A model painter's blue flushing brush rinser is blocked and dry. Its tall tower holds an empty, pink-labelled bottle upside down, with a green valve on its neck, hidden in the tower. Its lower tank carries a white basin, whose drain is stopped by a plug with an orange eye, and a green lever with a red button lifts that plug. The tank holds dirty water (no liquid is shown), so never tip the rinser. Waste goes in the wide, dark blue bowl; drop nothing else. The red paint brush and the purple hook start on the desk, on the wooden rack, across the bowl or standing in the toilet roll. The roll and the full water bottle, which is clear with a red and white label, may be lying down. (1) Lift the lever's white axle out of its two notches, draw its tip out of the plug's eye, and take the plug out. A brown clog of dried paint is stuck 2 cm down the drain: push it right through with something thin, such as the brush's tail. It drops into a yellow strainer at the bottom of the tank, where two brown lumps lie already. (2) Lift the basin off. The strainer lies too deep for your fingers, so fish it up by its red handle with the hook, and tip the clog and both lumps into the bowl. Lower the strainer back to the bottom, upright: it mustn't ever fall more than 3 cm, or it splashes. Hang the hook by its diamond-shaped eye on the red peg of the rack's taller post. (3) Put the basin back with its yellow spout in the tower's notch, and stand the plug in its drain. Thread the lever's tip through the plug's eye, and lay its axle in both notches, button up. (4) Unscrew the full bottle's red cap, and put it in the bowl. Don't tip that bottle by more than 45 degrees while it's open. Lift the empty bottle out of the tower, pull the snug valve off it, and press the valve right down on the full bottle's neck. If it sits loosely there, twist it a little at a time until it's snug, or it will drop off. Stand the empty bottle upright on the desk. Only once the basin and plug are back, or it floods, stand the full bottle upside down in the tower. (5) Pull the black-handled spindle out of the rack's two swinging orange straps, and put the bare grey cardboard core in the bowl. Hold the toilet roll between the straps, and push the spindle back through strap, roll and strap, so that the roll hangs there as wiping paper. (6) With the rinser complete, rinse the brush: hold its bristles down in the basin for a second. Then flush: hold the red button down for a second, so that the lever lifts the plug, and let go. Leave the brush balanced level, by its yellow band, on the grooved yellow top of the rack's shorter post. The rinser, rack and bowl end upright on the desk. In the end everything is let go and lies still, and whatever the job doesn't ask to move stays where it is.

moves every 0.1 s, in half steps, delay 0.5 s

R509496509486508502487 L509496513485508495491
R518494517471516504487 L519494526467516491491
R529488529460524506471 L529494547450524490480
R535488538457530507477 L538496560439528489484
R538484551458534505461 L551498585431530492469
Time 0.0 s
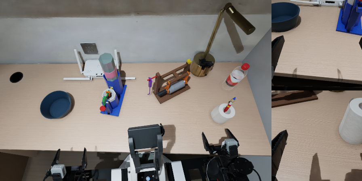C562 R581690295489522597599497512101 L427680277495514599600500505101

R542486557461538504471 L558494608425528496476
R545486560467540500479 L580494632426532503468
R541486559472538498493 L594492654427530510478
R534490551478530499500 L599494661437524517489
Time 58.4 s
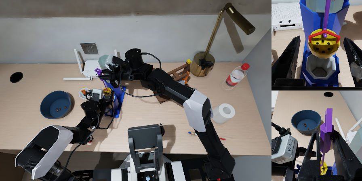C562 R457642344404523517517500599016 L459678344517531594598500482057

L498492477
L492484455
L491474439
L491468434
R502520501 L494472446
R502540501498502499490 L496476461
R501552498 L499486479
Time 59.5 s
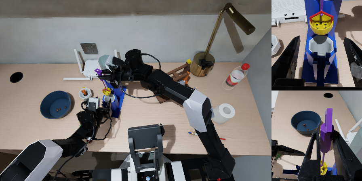C562 R457644344404522517517499599016 L457675331516532593598502483057

R504526502
R503528499
R503528499
R502538501498500499490
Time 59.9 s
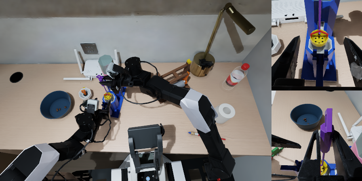C562 R456653343404524516517500599016 L457674330516531594598501482057

R502546501
R500552500
R500556500
R500554500
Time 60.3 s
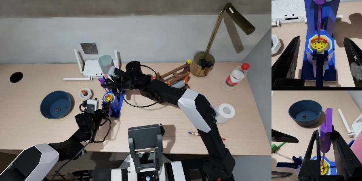C562 R456659343404524517517501598016 L457673329516531594598501482057

R503548499
R501540498
R500536500
R500530500
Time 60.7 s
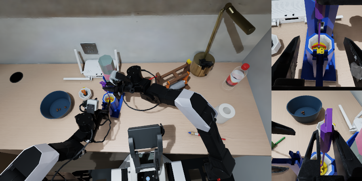C562 R457667343404523517518501598016 L457673329516531594598501482057

R502528501
R501522498
R500522500
R500514504
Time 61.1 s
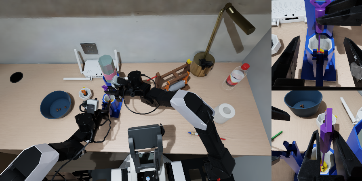C562 R457675343404524517518501598016 L457674329516531594598501482057

R502508510
R503502512
R503500512
R503502512
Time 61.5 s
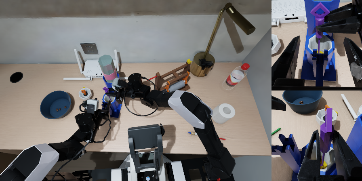C562 R457680343404523517518501598016 L457674329516531594598501482057

R503504512
R501492507
R501482503
R500470500
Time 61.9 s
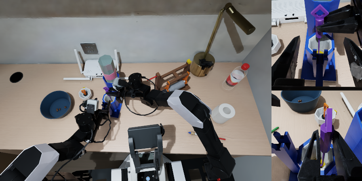C562 R457681345404524517518501598016 L457674329516531594598501482057

R499460497
R499456497
R499460497
R499468497
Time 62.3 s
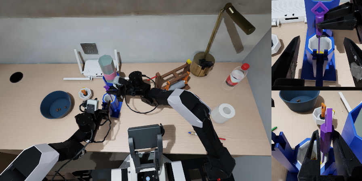C562 R457681346404524517518502598016 L457674329516531594598501482057

R501474498
R500478500
R501478498
R499478497
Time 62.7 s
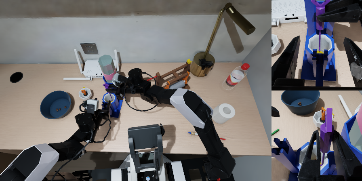C562 R458676346405525516517502598016 L457674329516531594598501482057

R500478496
R499484497
R499490497
R499496497
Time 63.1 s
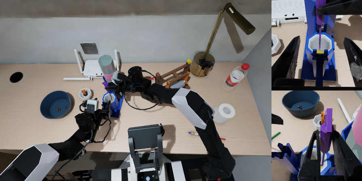C562 R458672346405525517518501598016 L457674329516531594598501482057

hold
hold
hold
R500474496 L476510519489486486508
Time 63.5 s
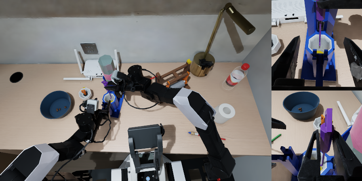C562 R458669346404524517518501598016 L457674329516531594598501482057

R501450494 L452520537477472474508
R509430495505506503490 L426530556468460474516
R517426497508512502490 L410542562461454475512
R547460500512526497490 L402554560454458490515
R569488503516540494490 L399564557452466504510
R596530503506552492490 L409568548454476509506
R608554500498558495490 L419570542457484513500
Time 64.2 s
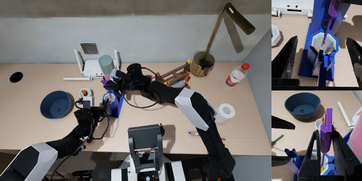C562 R458664345405525518519501598016 L452676333510540591599486495067

R609566498493558501490 L436564534464490512500
R605566498492556503490 L449558529469494510500
R591560498493550506490 L465544519477498507500
R580550498497544507490 L476532513484500506500
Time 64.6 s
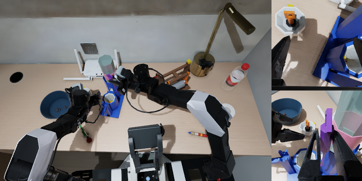C562 R468657347413524543542492590016 L436685343493565576596483523084

R566538504499532506490 L488520508492500503500
R558530509499524506490 L493510506
R542516513500514504490 L497506503
R530508512 L497502503
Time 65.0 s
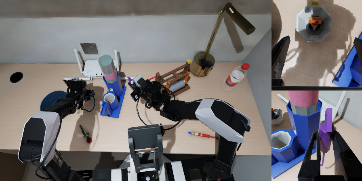C562 R490668349438525575576496565016 L425695349484579559595497531085

R516502508
R505498503
hold
hold
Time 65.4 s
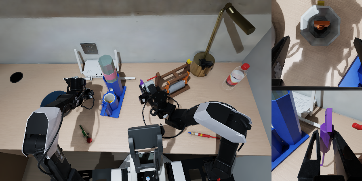C562 R502674349454523586588500547016 L423697350482581555595500531085

hold
hold
R506502505498498499490 L498516510
R512504508 L495528515
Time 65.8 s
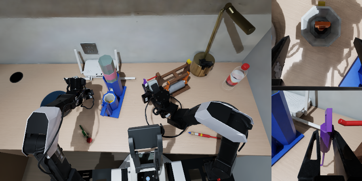C562 R505675351456523587589500545016 L423698350482581555595500531085

R515504507 L494532513
R511506505 L495530511496500498500
R511504505 L495524511
R510502507 L495520511
R509500504 L496516509
R504500502 L496514509
